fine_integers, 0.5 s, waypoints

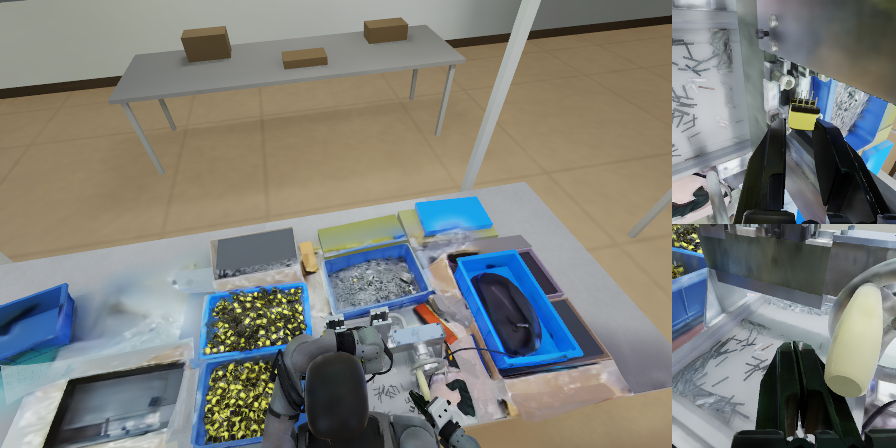R 118 -193 121, 82 53 -21, 55 -84 0, 0. L 230 -62 209, 53 5 -85, 84 8 53, 16. Camera -120 5 1100, 67 -3 -74, -8 -100 -3
11753,-19275,12080,-21068,-6273,-17039,0,23024,-6245,20893,18193,19997,5796,1645

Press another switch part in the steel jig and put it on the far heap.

11765,-19264,12079,-21061,-6267,-17038,0,24861,-6021,17870,17704,19650,6445,961
